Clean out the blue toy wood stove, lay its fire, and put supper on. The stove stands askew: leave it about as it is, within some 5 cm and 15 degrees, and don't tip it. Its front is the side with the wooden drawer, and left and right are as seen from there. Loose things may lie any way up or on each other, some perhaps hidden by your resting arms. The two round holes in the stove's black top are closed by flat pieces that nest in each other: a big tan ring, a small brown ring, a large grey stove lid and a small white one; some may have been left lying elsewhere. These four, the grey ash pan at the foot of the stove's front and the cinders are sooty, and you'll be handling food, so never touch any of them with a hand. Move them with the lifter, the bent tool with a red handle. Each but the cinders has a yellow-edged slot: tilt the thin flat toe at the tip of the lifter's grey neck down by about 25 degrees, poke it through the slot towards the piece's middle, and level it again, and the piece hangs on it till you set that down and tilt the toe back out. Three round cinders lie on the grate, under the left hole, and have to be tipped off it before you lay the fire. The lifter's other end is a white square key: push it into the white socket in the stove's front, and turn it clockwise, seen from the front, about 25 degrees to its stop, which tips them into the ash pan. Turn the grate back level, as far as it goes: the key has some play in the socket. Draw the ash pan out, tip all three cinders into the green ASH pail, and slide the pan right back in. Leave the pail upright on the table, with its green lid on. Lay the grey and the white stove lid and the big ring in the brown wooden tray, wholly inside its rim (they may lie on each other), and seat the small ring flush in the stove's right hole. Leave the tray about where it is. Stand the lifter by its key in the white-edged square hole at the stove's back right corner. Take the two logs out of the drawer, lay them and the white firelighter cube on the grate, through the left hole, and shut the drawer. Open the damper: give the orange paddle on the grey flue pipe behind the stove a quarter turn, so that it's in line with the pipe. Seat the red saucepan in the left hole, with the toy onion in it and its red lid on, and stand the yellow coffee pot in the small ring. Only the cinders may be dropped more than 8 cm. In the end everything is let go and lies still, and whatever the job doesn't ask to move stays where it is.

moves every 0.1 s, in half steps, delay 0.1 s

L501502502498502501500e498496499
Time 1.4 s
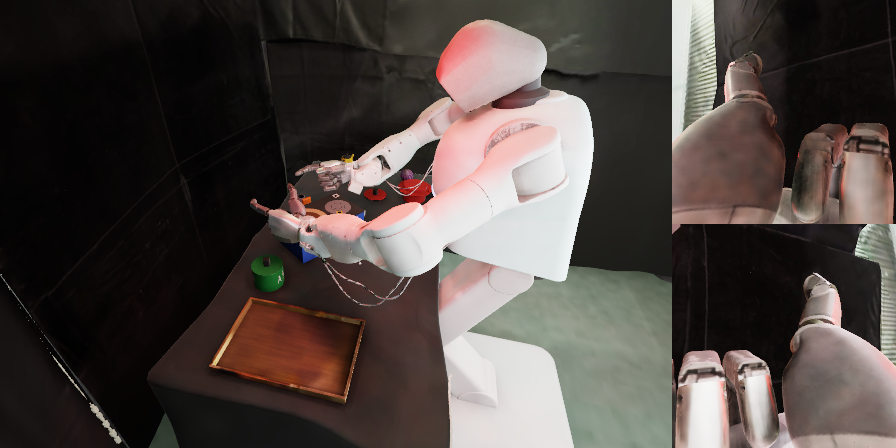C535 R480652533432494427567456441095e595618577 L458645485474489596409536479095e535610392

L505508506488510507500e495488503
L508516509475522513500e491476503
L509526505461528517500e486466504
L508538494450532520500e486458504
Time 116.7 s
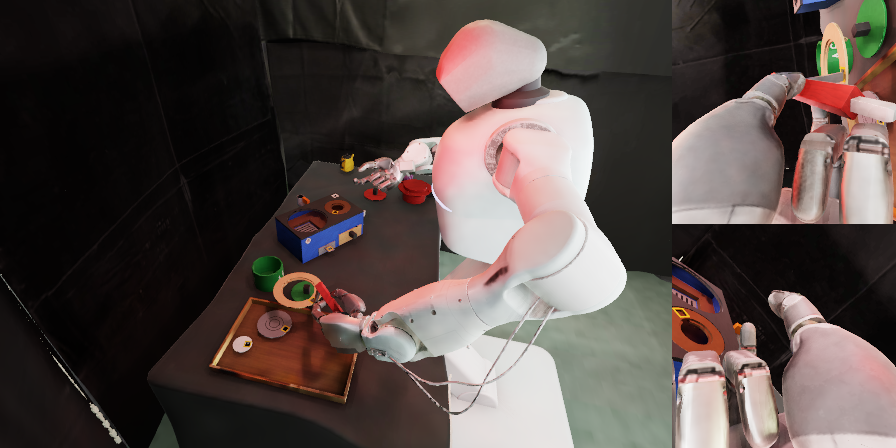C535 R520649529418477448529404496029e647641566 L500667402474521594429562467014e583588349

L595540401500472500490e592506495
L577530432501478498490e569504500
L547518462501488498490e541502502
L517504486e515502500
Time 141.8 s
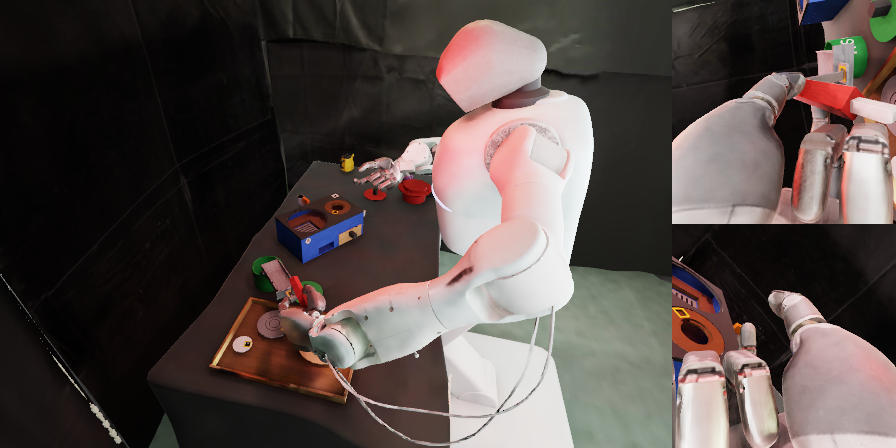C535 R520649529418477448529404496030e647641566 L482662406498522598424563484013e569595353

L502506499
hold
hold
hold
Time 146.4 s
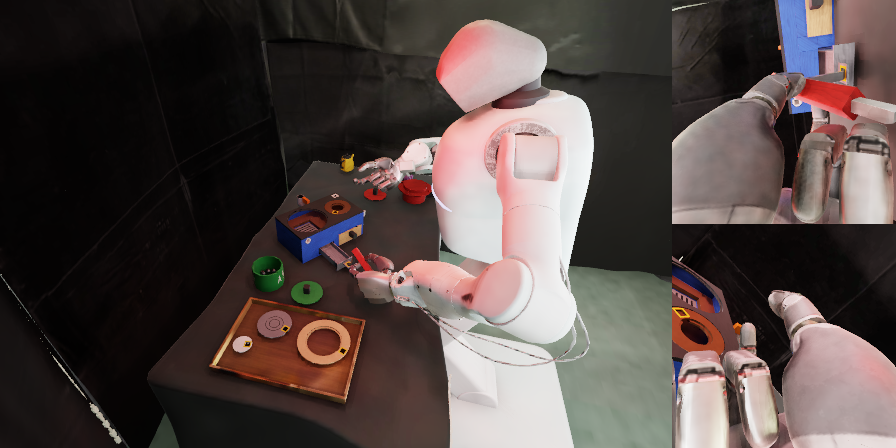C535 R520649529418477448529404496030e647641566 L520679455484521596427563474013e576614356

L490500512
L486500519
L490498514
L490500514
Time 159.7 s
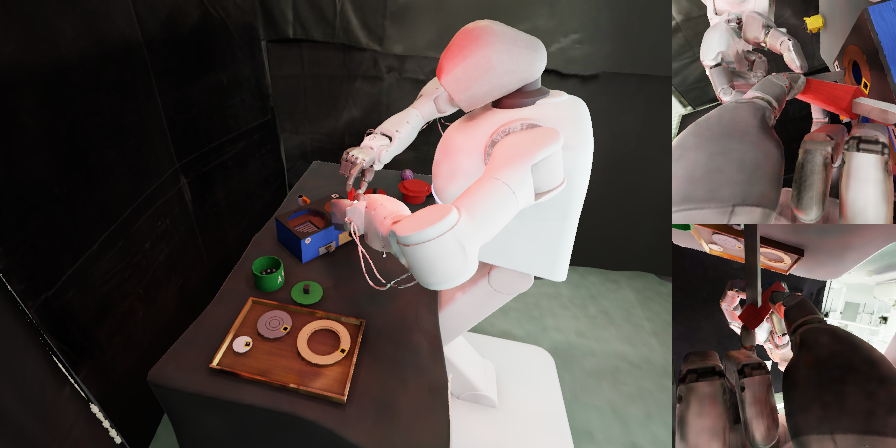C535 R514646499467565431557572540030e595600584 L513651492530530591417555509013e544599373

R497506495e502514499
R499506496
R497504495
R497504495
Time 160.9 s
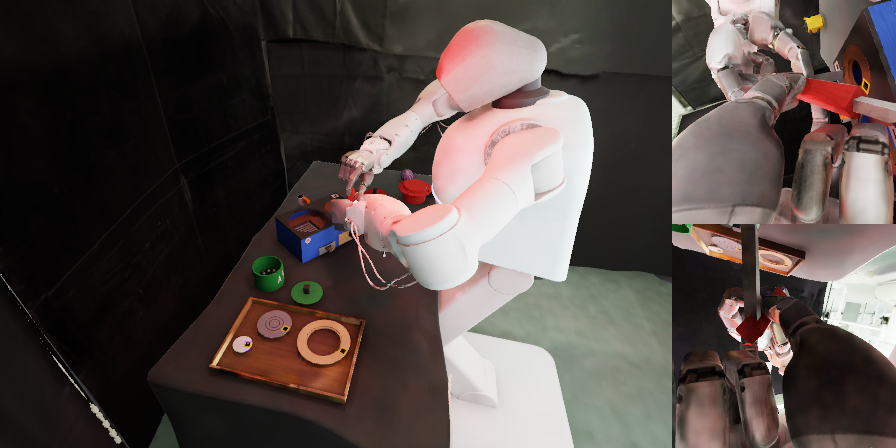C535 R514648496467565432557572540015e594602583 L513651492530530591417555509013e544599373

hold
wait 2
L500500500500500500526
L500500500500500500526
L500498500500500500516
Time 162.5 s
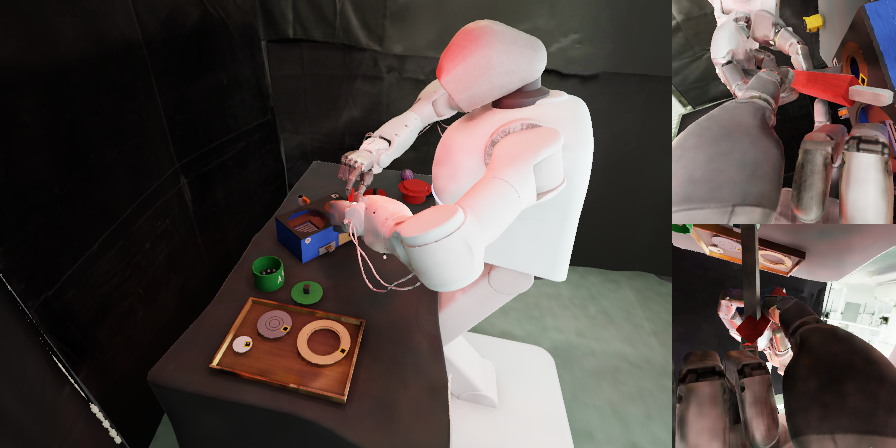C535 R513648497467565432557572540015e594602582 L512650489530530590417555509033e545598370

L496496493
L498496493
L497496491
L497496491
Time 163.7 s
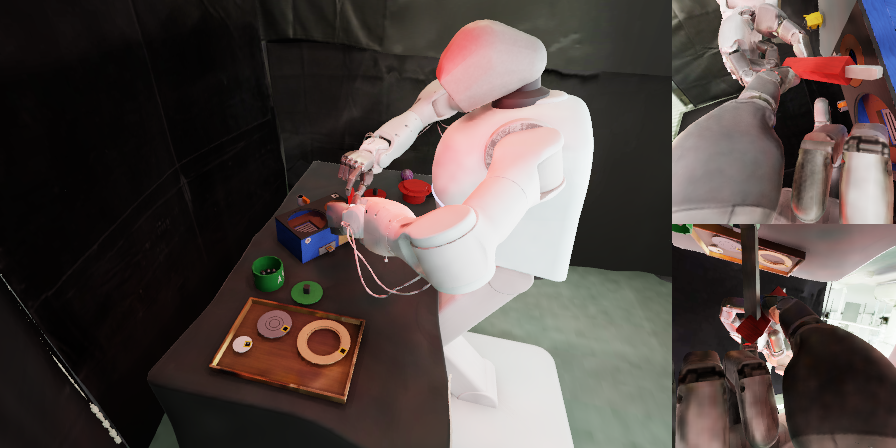C535 R513648497467565432557572540015e594602582 L511648484530530590417555509033e548596367

L498496493
L496496493
L496498493
L497498495
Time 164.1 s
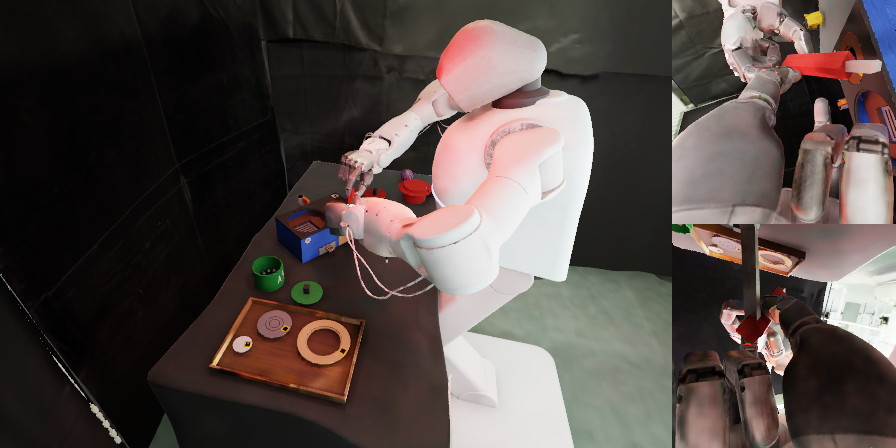C535 R513648497467565432557572540015e594602582 L510648482530530590417555509033e549596366

hold
hold
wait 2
R502500501504498501490e498492499
R504498501515490507490e488472498
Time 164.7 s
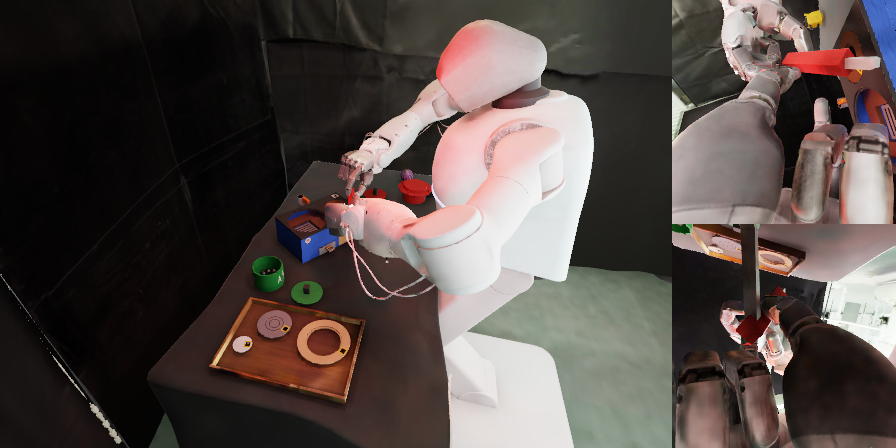C535 R513648497467565432557572541015e593601582 L510648482530530591417555509033e549596366

R502494507529482515490e480448496
R500492519540476520490e477428493
R499492537547474523490e480412492
R495488557553474525490e487404488
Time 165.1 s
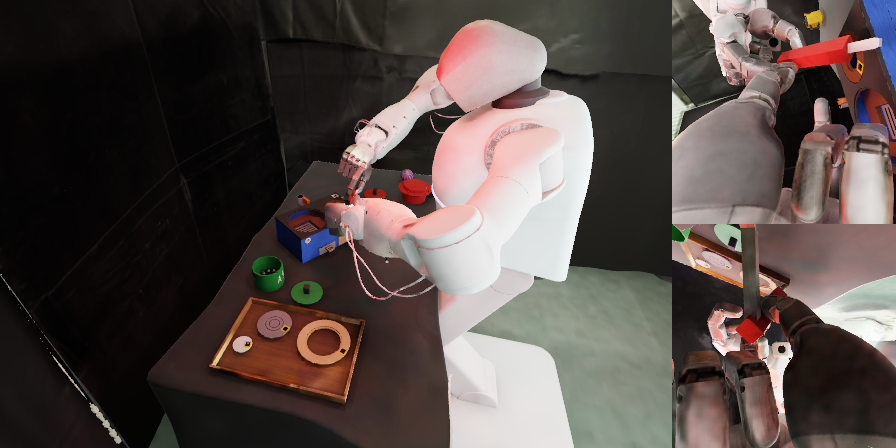C535 R514648500468577444541564565015e590589581 L510648482530530591417555509033e549596366

R490484572554478523490e496404486
R489480576547484518490e505414485
R492480569538490514490e508432486
R495486544525494508490e507460492
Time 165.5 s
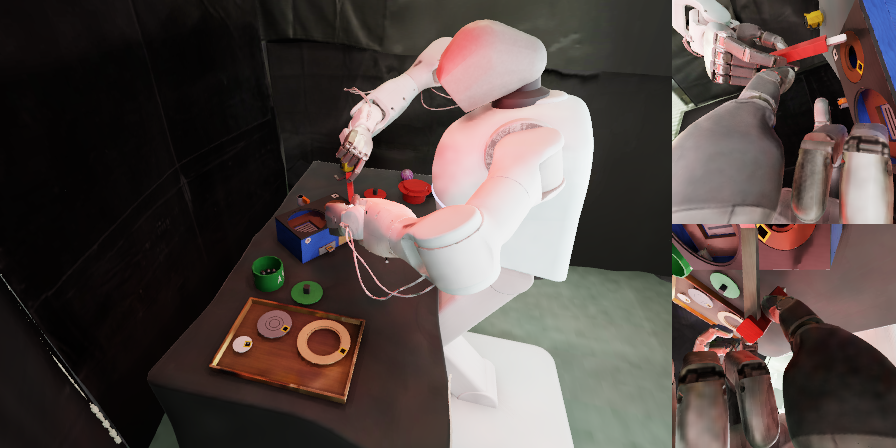C535 R512644515461587470522540589015e589571579 L510648482530530591417555509033e549596366

R497494516510496503490e503486497
hold
hold
hold
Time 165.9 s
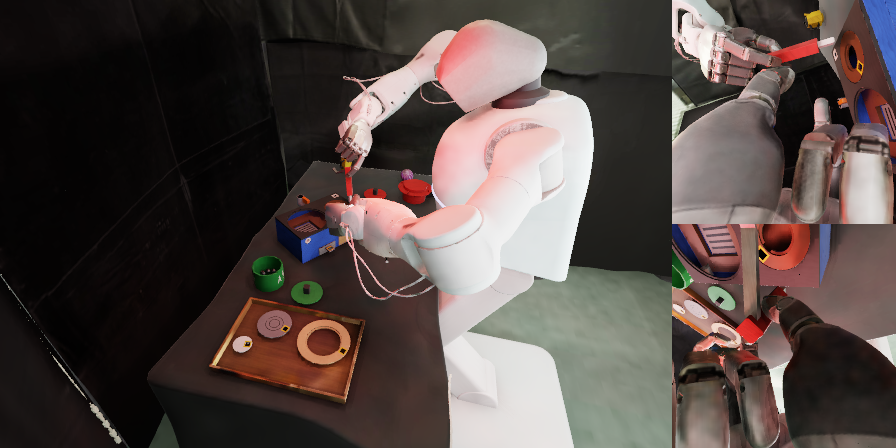C535 R512643519460588476519534592015e589566577 L510648482530530591417555509033e549596366

hold
R479518535519496506490e486486485
R437536604559488518490e460462452
R429522616565486520490e458456445
R465500552529494509490e482478471
R494498506
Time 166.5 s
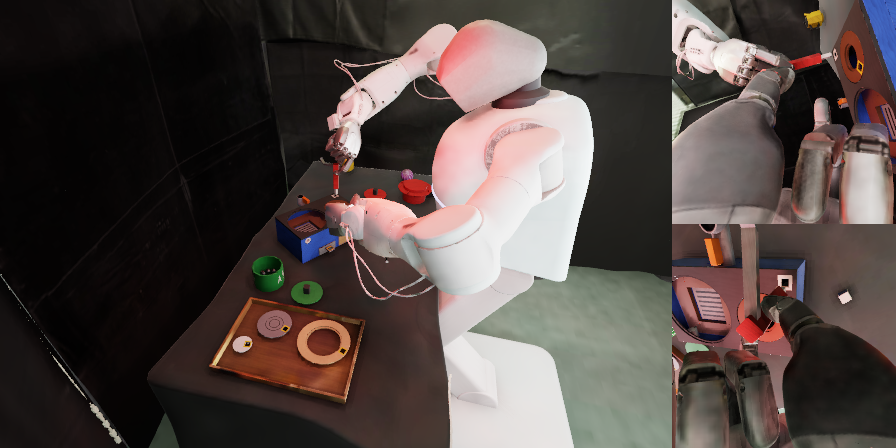C535 R501648536452588503510503599015e583561570 L510648482530530591417555509033e549596366

hold
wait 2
R500502500
R500506500
R500510500
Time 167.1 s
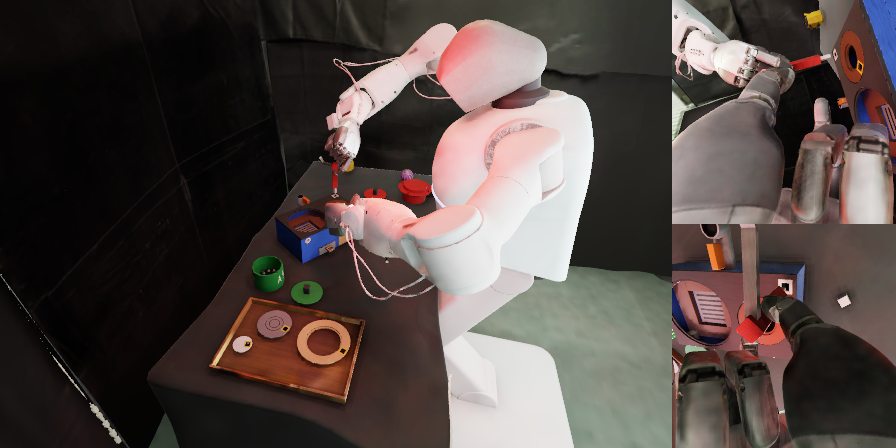C535 R501648537451587503511502599015e583561570 L510647482530530591417555509033e549596366

R500510500499500502490
R500508500
R500508500e493494489
R500508500e491492487
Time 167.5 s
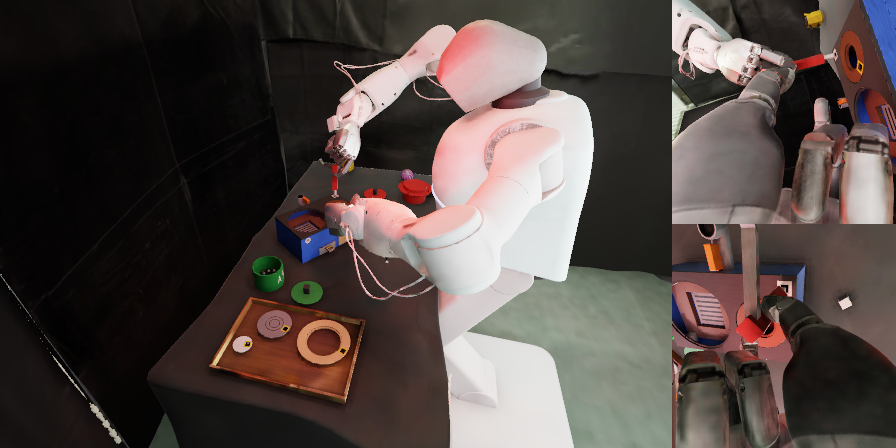C535 R501650537451587503511503599015e582561570 L510647482530530591417555509033e549596366

R500506500
R500506500
R500508500
R500508500
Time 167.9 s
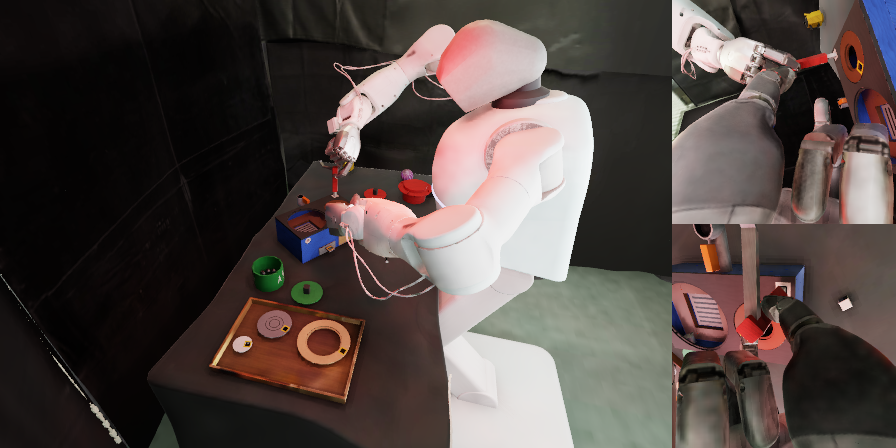C535 R501652537451587503511503599015e581561568 L510647482530530591417555509033e549596366

R500506500
R500506500
R500506500
R501506498
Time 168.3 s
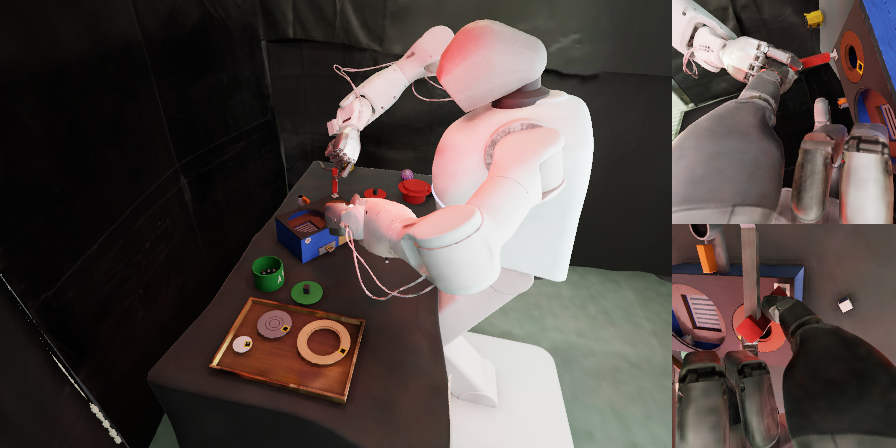C535 R501653537451587503511503599015e581562568 L510647482530530591417555509033e549596366

R501506498
R500506500
R500504500
R500506500
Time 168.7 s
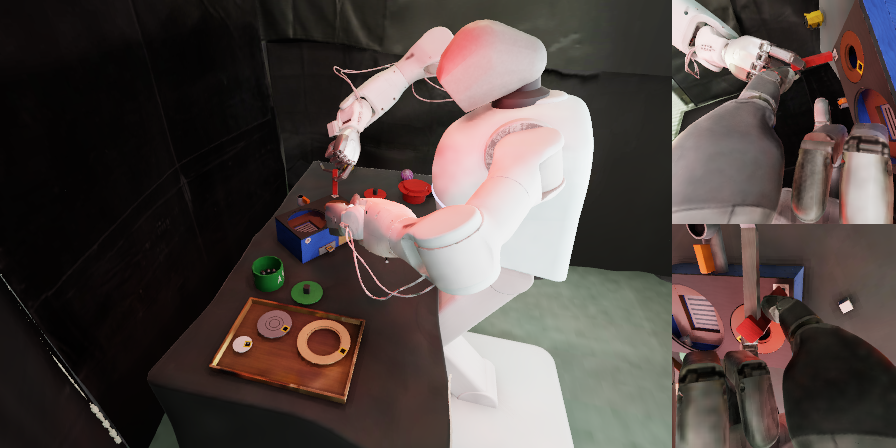C535 R501654537451587503511503599015e581563568 L510647482530530591417555509033e549596366

R500508500
R500508500
R500504500
hold
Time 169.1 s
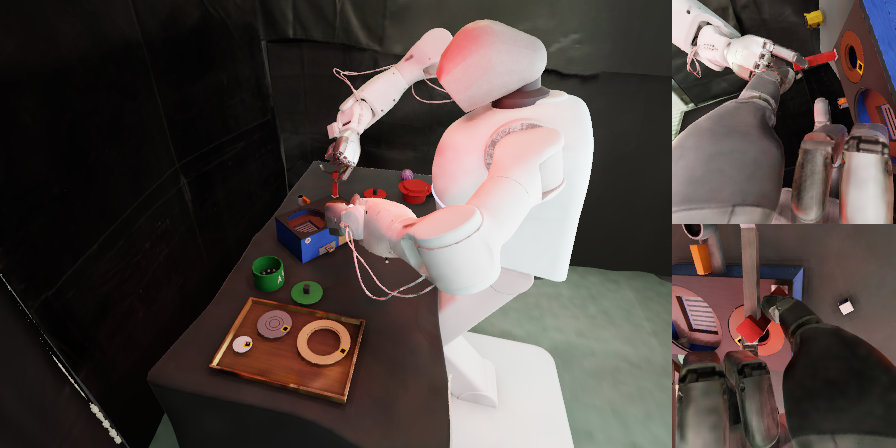C535 R501656537451587503511503599015e580563568 L510647482530530591417555509033e549596366

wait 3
R500500500500500500523
R500500500500500500523
R500500500500500500515
hold
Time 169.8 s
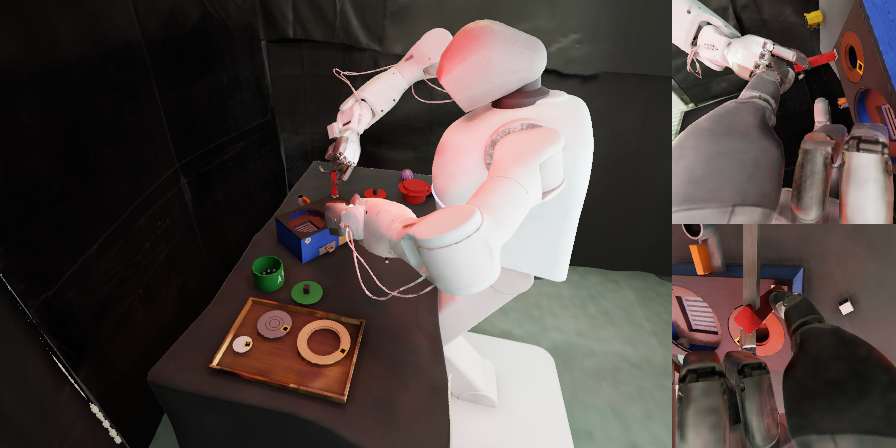C535 R501656537451587503511503599031e580563568 L510647482530530591417555509033e549596366

hold
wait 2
R502494501
R504486499
R506482500
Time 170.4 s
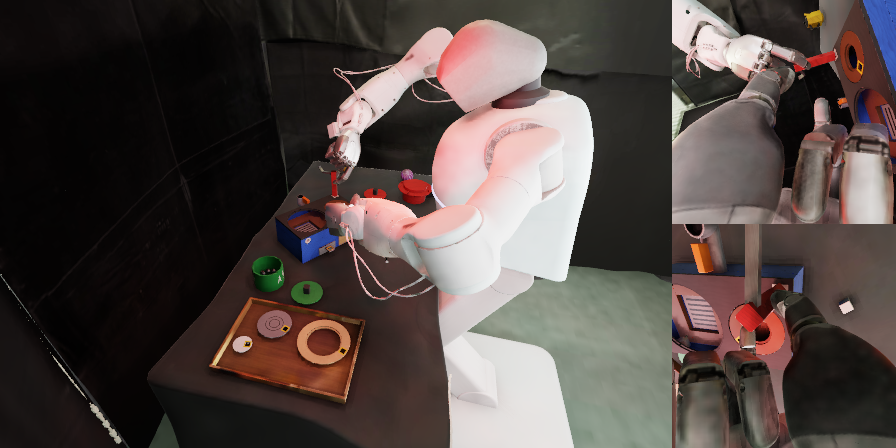C535 R501655537451587503510503599033e581563568 L510647482530530591417555509033e549596366

R506484502
R506482502
R508480500
R508478502
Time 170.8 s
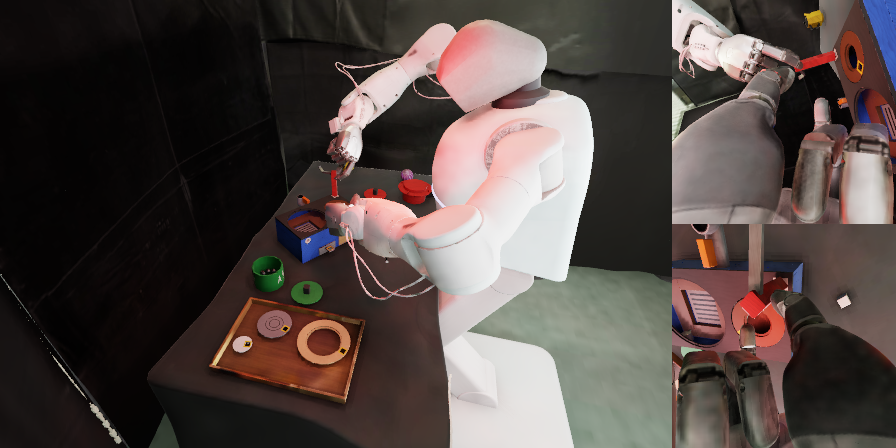C535 R503651536451587503510503599033e583560569 L510647482530530591417555509033e549596366

R506478502
R504488501
hold
hold
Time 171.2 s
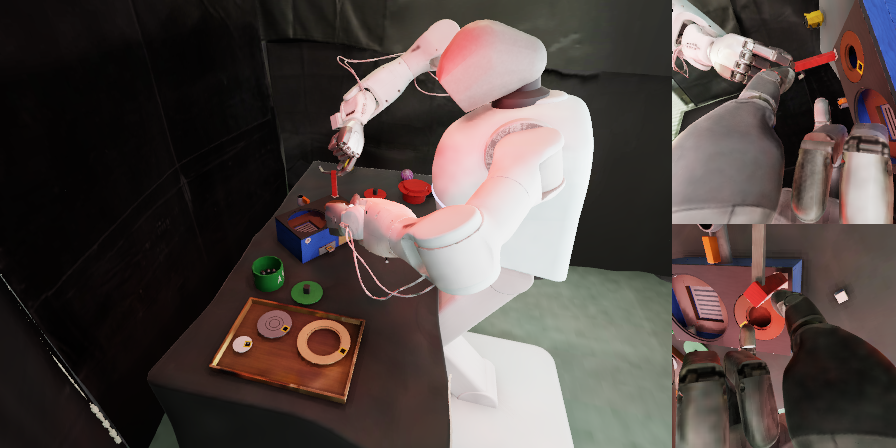C535 R504647536451587503510503599033e585558569 L510647482530530591417555509033e549596366

hold
L500500500501498498500e500500500
L498502501502496492500e500504500
L497506503505492483500e499510502
L496512505508486475500e499514504
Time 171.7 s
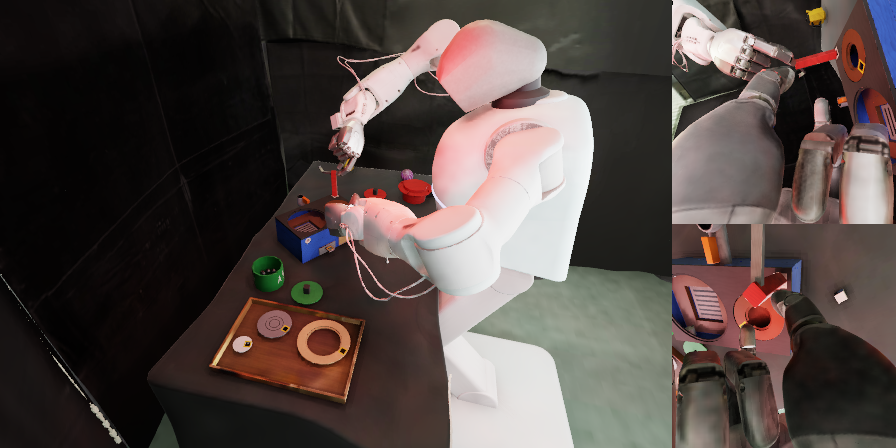C535 R504647537451587503510503599033e585558569 L510647482529527592419559508033e549596366

L496516505509482469500e501518504
L496520505509480463500e501522504
L494526505511478457500e503526505
L497530503513476452500e505530506
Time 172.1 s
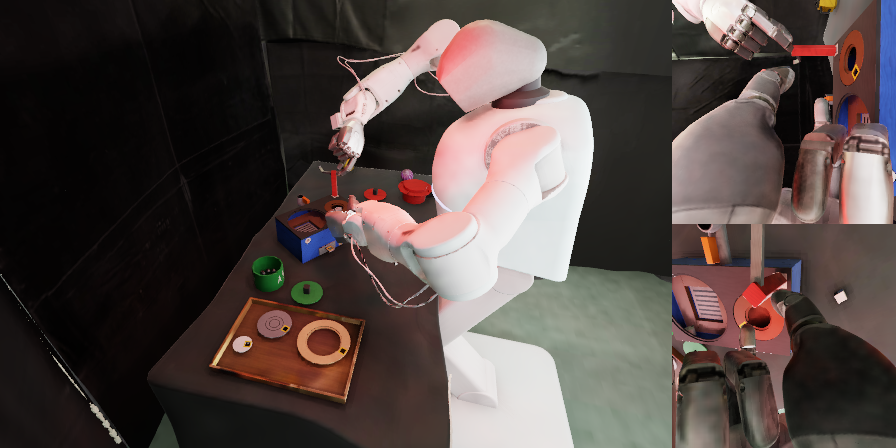C535 R504647537451587503510503599033e585558569 L508651483520513597436577503033e550600367

L499534502512476447500e506532506
L501538502513474445500e506532506
L504542501514472441500e509534505
L506542500514474441500e513536504
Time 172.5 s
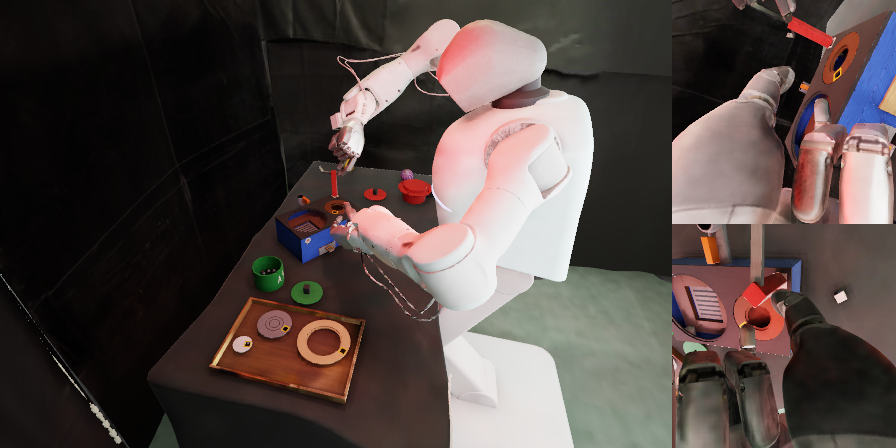C535 R504647537451587503510503599033e585558569 L508658484502498600473596503033e551607368

L511544497514474441500e516534503
L514544496514474441500e516532503
L516542496513476443500e518532503
L518540497513478445500e518530501
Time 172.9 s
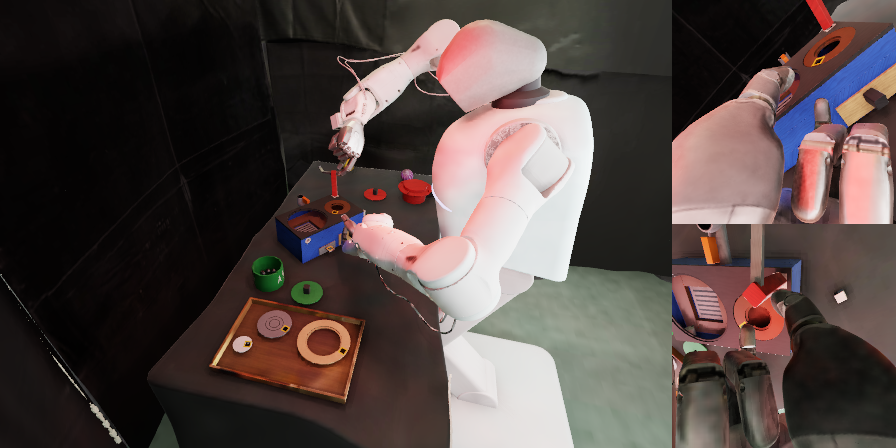C535 R504647537451587503510503599033e585558569 L510666483482491598511599511033e554614368

L520536496511480449500e518526501
L520532496510482455500e518524501
L518526497510484461500e516520501
L515520498509488469500e515516500
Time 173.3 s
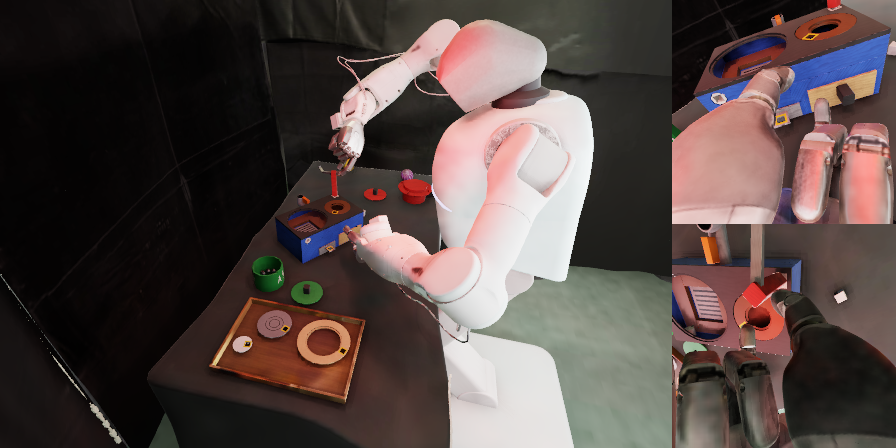C535 R504647537451587503510503599033e585558569 L514674482461494592547584526034e558620369

L511516499505492478500e510512501
L506510500502496486500e506506500
L502504499e502502501
hold
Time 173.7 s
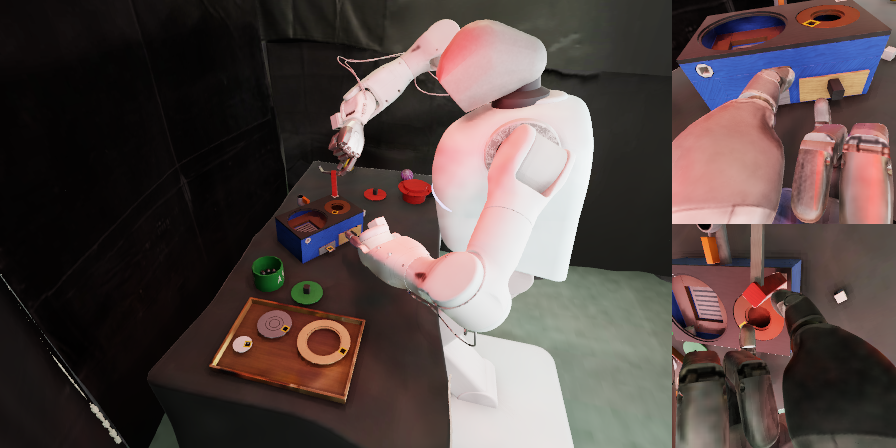C535 R504647537451587503510503599033e585558569 L515676482456496590557576531034e560622369

hold
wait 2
L501504502501498496500e501504502
L503512511505492483500e503516509
L504520520511486466500e509532519
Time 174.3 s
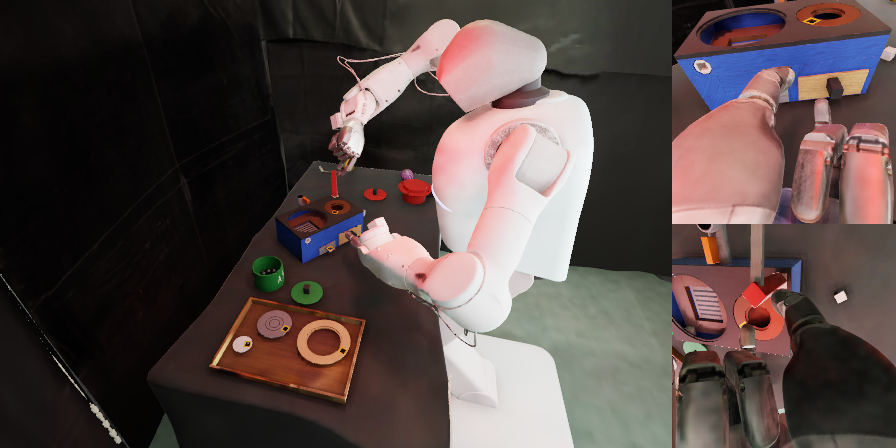C535 R504647537451587503510503599033e585558569 L516677482454497589560573533034e561623370

L510524528515482450500e513542525
L516526536518480441500e518548531
L517524539521480437500e523550534
L521520536525482439500e526546533
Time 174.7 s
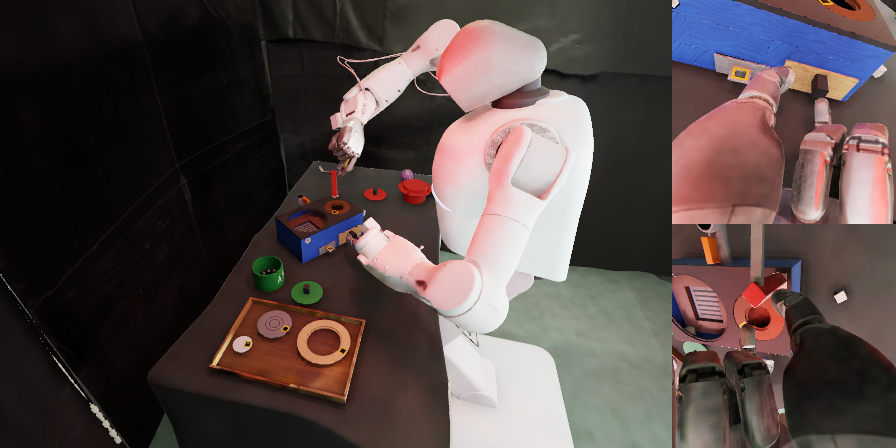C535 R504647537451587503510503599033e585558569 L518682489442507581576540550034e564631375

L520514531525484447500e527540529
L515508526519488458500e522530523
L510504516512494474500e512518514
L505500506505498491500e505506506
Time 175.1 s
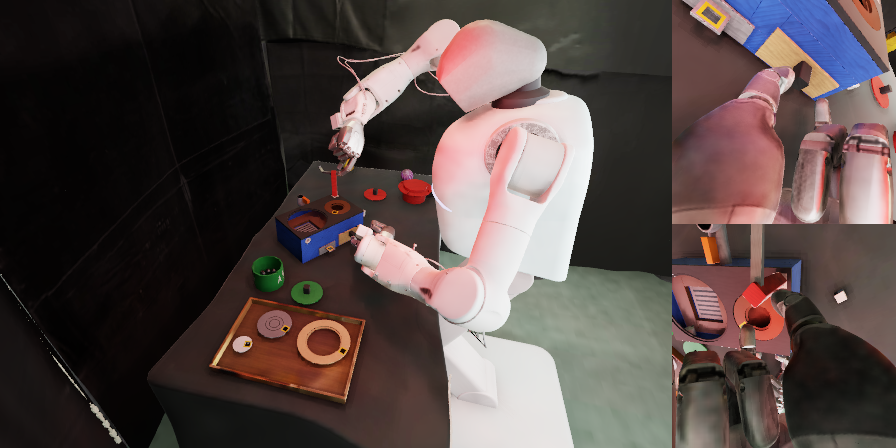C535 R504647537451587503510503599033e585558569 L521685494438517577578503562034e568639380

hold
hold
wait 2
L496504505
L493508508
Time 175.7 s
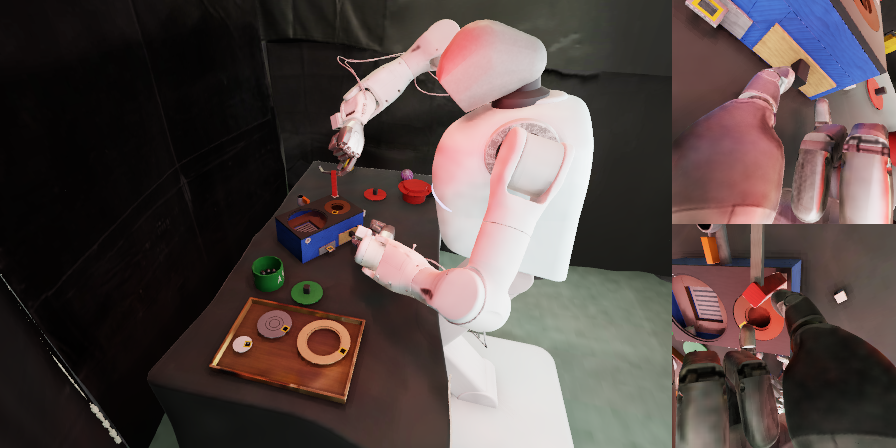C535 R504647537451587503510503599033e585558569 L521685495438517577578500563034e569640381

L493508510
L493506508
L496506507
L496506507e484494505
